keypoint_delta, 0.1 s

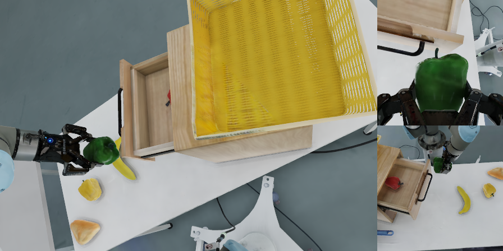R -544 574 105, 34 94 1, 30 -10 -95, 72. Camera 887, -40 88 24, 91 42 0

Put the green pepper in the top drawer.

R571447539518496454483503526
